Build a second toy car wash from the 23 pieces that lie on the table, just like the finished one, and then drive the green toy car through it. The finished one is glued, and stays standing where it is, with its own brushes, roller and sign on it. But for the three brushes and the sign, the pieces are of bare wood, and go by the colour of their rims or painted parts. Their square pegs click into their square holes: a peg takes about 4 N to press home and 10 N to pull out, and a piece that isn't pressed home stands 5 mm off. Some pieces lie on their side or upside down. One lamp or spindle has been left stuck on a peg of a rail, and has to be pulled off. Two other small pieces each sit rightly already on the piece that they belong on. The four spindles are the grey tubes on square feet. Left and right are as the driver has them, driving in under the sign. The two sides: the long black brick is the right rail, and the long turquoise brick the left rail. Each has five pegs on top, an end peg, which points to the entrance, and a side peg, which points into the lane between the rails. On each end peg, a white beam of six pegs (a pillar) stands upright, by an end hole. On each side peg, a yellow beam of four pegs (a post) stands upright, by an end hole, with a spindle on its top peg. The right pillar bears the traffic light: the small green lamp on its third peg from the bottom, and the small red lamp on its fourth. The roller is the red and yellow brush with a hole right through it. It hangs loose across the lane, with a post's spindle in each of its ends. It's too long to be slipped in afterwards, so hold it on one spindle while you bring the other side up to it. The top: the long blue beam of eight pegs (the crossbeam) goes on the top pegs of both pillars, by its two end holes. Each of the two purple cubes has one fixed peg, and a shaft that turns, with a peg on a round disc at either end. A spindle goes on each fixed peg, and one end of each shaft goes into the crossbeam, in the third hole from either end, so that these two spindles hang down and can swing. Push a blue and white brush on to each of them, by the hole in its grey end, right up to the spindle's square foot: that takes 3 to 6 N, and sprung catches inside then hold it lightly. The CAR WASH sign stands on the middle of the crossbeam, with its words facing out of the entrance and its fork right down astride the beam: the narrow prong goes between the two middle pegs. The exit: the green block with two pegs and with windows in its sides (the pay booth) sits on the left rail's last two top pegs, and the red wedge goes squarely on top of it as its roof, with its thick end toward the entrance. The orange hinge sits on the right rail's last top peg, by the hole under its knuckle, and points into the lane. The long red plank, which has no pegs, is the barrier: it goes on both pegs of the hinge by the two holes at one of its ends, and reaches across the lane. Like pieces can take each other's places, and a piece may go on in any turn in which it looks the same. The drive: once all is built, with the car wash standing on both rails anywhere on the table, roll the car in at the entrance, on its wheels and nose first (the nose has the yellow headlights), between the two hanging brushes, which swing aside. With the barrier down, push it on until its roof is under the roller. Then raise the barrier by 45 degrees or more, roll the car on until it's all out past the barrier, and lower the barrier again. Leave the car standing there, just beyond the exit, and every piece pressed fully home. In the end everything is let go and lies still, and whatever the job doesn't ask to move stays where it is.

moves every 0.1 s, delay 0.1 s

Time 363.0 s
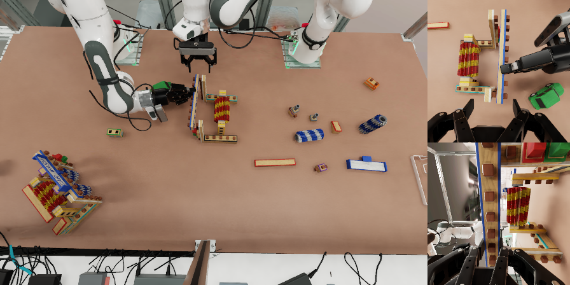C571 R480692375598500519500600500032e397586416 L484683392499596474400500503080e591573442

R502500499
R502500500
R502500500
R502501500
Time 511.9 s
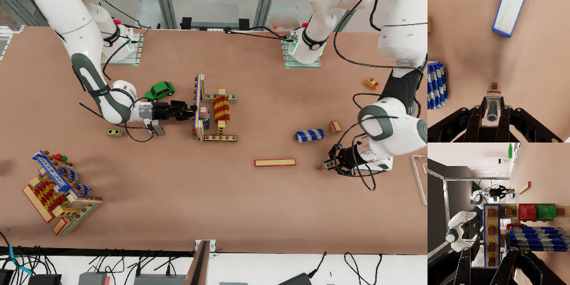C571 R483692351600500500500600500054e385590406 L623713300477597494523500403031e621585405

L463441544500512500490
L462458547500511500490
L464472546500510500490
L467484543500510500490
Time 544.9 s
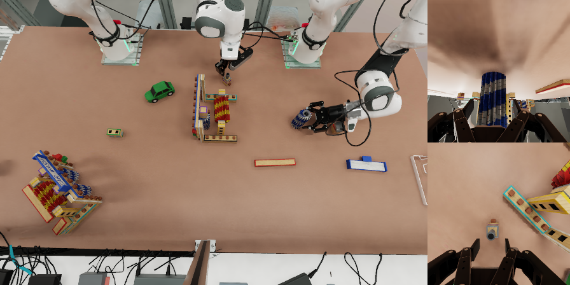C571 R514716417499600501427500432054e414587432 L602721355413550502497500400080e644583410

R508526497
R509524497
R509522497
R509521497
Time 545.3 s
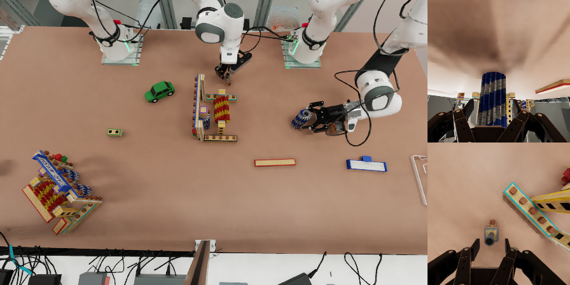C571 R514721417499600501427500432054e416590431 L602721355413550502498500400080e644583410

R509520496
R509518496
R509517496
R509518496
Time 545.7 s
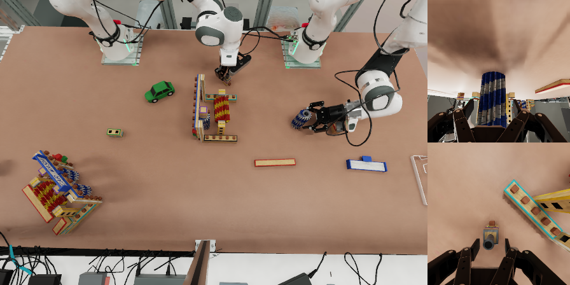C571 R514724417499600501427500432054e417591430 L602721355413550502498500400080e644583410

R510515496
R510513496
R510511496
R510510496
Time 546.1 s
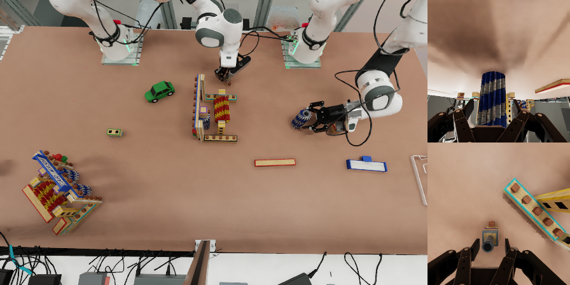C571 R514725418499600501427500432054e418592430 L602721355413550502498500400080e644583410

R510510495
R509509496
R508507497
R505504498
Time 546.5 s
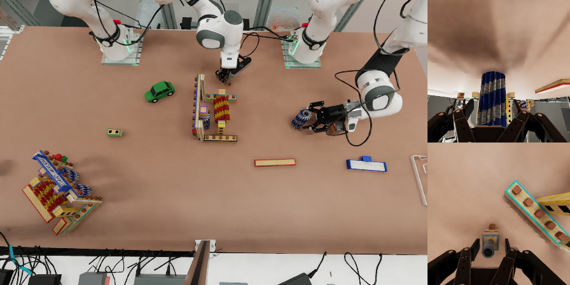C571 R516727417499600500427500432054e419593430 L602721355413550502498500400080e644583410

R503501499
hold
R499497500
R498497501
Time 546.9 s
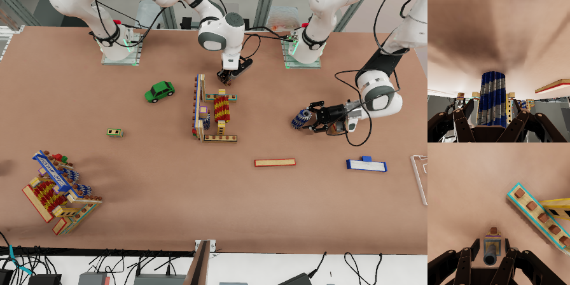C571 R517728416500600500427500432054e420595429 L602721355413550502498500400080e644583410

R497498501
R497498501
R497498501
R497498500
R497498500
R497498500
R497498500
R497498500
R497498500
R497498500
R497499501
R496499501
R497500501
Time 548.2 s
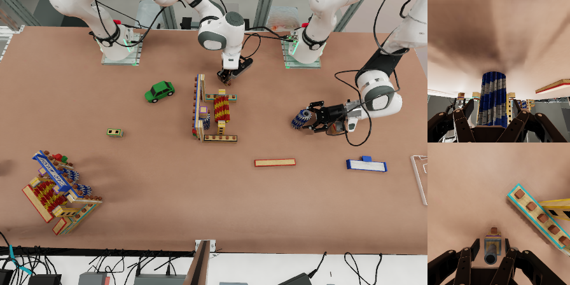C571 R517728416500600500427500432054e420594430 L602721355413550502497500400080e644583410

R498500500
hold
hold
hold
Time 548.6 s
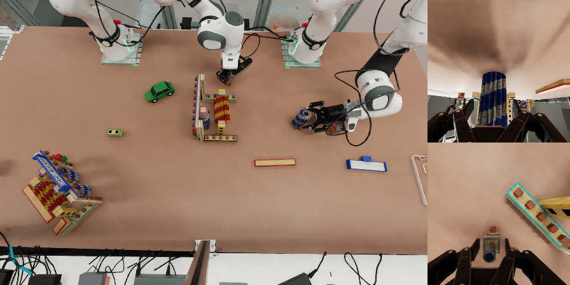C571 R516727416499600500427500432054e419594430 L602721355413550502497500400080e644583410

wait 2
R501500501500501500460
R501500501500501500460
R501500501500501500460
R501500501500500500463
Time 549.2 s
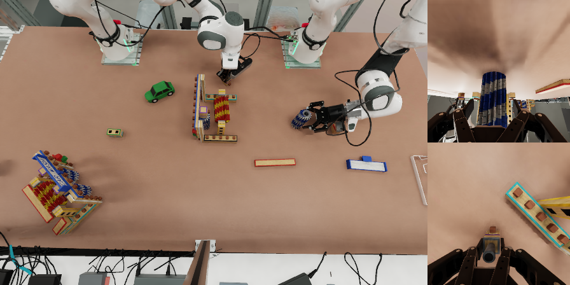C571 R516727416500600500427500432032e419594430 L602721355413550502497500400080e644583410

R500500501500500500469
R500500501500500500469
R500500501500500500469
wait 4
R500485500
R500470500
R500466500
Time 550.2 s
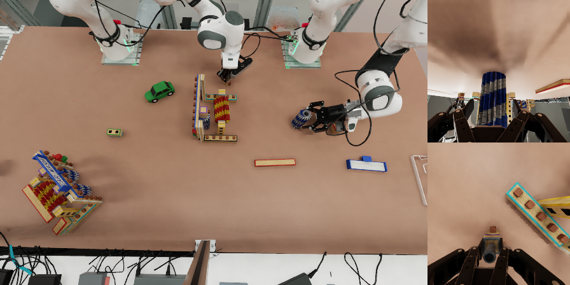C571 R517726416499600500426499432032e419593431 L602721355413550502497500400080e644583410

R500458501
R499454503
R499452504
R498462504
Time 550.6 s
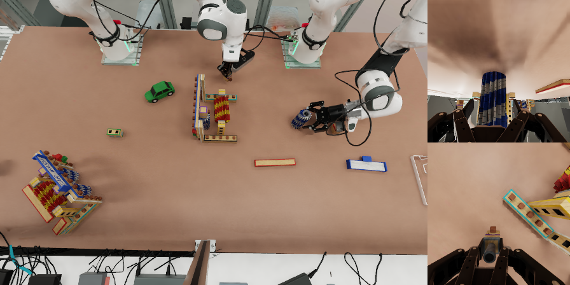C571 R517713416499600498425498434032e415587434 L602721355413550502497500400080e644583410

R497462502503498498490 L510494500
R497461501504498496490 L520488499
R496459500504498495490 L528483498
R492456494506499489490 L525465497495503503500
